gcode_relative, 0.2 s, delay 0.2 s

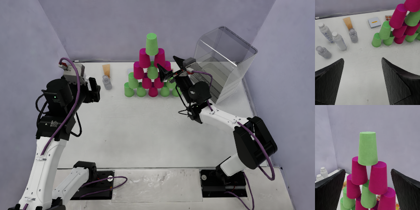R 399 -46 372, 76 49 43, 54 -84 0, 78. L 294 266 346, 95 -14 -26, -14 -99 0, 66. Camera -168 1 946, 53 -1 -85, -1 -100 0

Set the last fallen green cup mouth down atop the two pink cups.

T1 G91 G1 X0.0 Y0.0 Z0.0 A0.0 B0.0 C0.0 S78.3
T2 G91 G1 X0.0 Y0.0 Z0.0 A0.0 B0.0 C0.0 S66.4
